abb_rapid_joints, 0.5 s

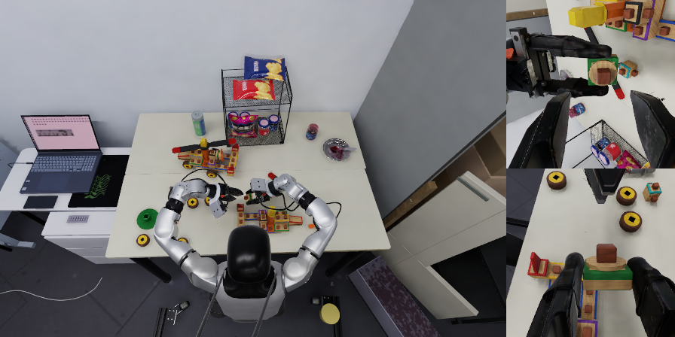R joints -97 -55 81 11 66 16 57, 312 2 199, -5 78 -62, 99 11 6, 31. L joints -84 66 -60 20 -7 -63 -49, 302 50 232, 12 -79 -60, -1 60 -80, 45. Camera -157 8 1169, 53 -2 -85, -1 -100 2
T_ROB_R: MoveAbsJ [-97.1,-55.1,81.2,11.5,66.3,16.1,56.7], vmax, fine, tool0;
T_ROB_R: g_MoveTo 30.8;
T_ROB_L: MoveAbsJ [-83.8,65.7,-59.8,20.3,-7.0,-63.0,-49.3], vmax, fine, tool0;
T_ROB_L: g_MoveTo 45.1;

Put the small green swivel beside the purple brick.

T_ROB_R: MoveAbsJ [-97.2,-55.0,80.9,11.6,66.6,15.9,56.7], vmax, fine, tool0;
T_ROB_R: g_MoveTo 0.0;
T_ROB_L: MoveAbsJ [-82.7,63.8,-59.4,19.6,-3.7,-61.2,-46.9], vmax, fine, tool0;
T_ROB_L: g_MoveTo 46.0;
